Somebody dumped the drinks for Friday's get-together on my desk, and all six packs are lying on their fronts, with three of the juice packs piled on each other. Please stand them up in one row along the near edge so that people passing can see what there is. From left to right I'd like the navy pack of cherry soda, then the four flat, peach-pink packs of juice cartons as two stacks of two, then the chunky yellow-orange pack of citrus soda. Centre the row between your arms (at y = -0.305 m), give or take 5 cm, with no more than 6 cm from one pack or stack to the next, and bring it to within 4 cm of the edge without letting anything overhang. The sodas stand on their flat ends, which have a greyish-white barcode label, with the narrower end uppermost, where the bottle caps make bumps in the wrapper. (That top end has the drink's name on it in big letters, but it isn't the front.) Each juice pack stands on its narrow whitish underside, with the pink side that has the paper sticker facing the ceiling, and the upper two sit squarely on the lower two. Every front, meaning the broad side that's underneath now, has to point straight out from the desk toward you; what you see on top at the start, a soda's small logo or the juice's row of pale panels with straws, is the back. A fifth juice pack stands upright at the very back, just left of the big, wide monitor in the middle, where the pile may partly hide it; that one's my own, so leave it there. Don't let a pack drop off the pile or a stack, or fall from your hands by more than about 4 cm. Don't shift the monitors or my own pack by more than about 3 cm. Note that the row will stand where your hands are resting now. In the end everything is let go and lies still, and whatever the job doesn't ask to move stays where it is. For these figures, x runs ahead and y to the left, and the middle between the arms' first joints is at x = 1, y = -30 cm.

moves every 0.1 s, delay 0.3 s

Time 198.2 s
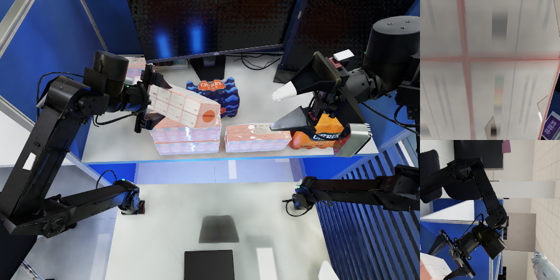C562 R526576304405517473482402500088 L474622345559567545530430565069

L539395453534530454490
L536388452530528449490
L531383452524525446490
L524379451519523444490
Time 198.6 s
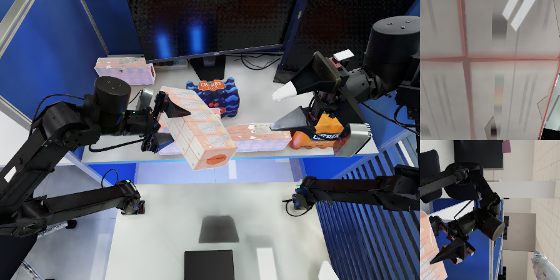C562 R526576304405517473482402500088 L487618324582550527541415534069

L513383462513517447490
L504389473509512451490
L495399489506505457490
L490407498504501461490
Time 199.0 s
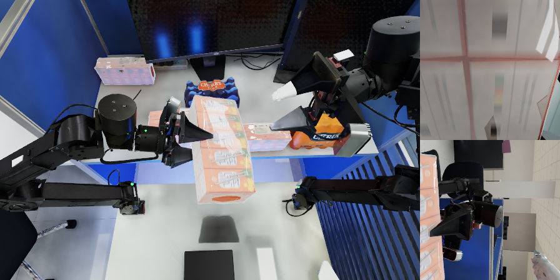C562 R526576304405517473482402500088 L501608305597526501526404508069

L487410501504499464490
L486410501504499464490
L486409501504500464490
L485409500504500464490
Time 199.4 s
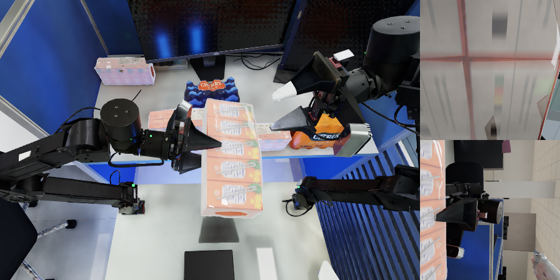C562 R526576304405517473482402500088 L505604300598518494518402505069

L486413498504501465490
L489423499503501468490
L493438500503500473490
L496453501503499478490
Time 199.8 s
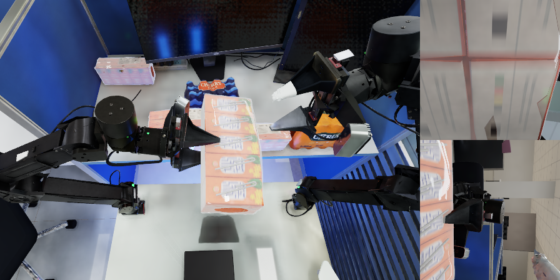C562 R526576304405517473482402500088 L504599301599512495513401504069

L497462504502497482490
L497466505502497484490
L497470504502498486490
L497475502501499488490
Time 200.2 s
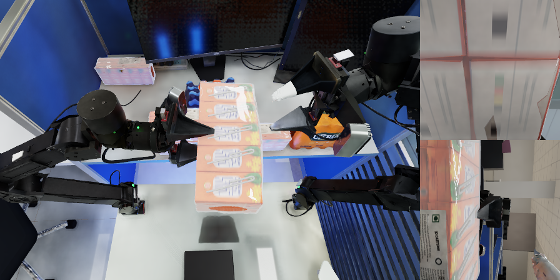C562 R526576304405517473482402500088 L503590299600499493499400503069

L498480501501499490490
L498484501501499493490
L498489502501499495490
L499493501500499497490
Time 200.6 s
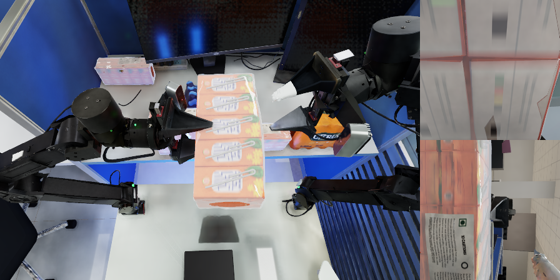C562 R526576304405517473482402500088 L502585300599492494492400501069

L499495500
L499497501
L500498501
L500498500
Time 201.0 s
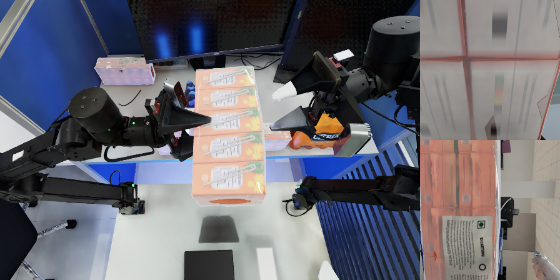C562 R526576304405517473482402500088 L502582300599488495488401501069

L499498500
L499498500
L500498500
L500498500
L499498500
L499498500
hold
L500498500
R497501499 L498497501501501498490
R495502498 L496495501501501496490
R488502497 L495494500502502495490
R482503496 L496494500502501494490
R476503497 L498497499501501497490
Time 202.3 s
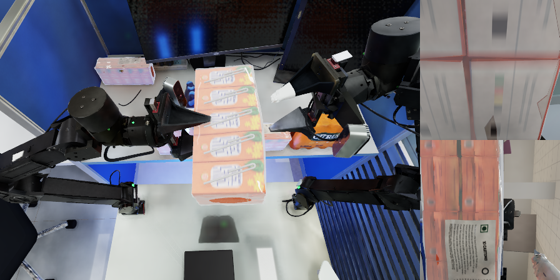C562 R525576303406517472482402500088 L502582301599487495487401501069

R474502497
R474501497 L502504500
R475502497 L502504500
R482501498 L502504500
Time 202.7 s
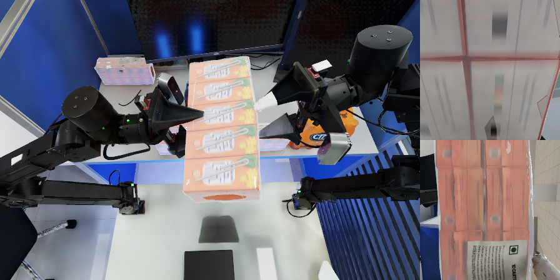C562 R518578300406518471481402499088 L500579301598480494480402499069

R488499499 L502503501
R495497500 L502503501
R499498501 L501502500
R501498501500500501463
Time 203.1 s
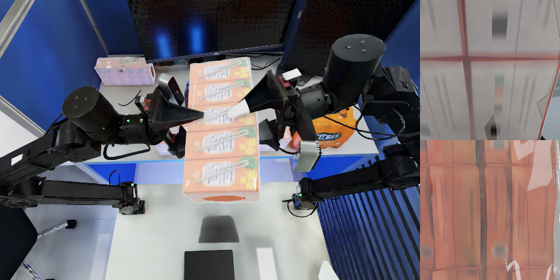C562 R510580299406519472481402500088 L500579301598481493480402499069

R501498501501500501463
R501498500501500501477
R501499500500500500482
R501499500500500500482
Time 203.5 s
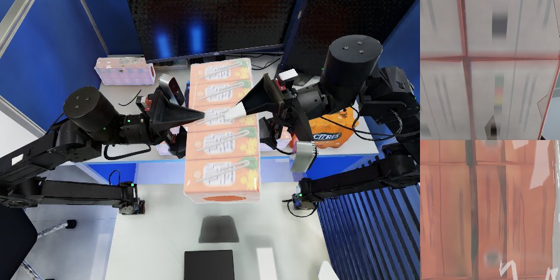C562 R509579299406518472481402500072 L500580301598481493481402499069

R501499500500500500482
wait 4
L500501500500500500519
L500501500500500500519
L501502500500500500513
R500496499 L502504500
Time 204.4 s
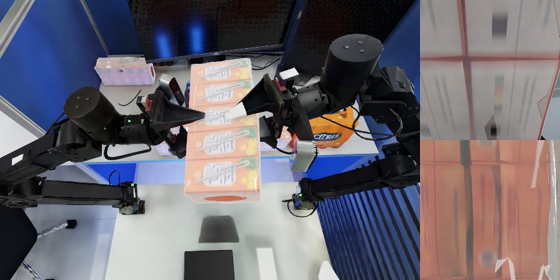C562 R509579299406518472481402499069 L500580301598481493481402499071

R500496499 L502505500
R500496500 L502504500
R500496500 L502504501
R500496500 L502505501
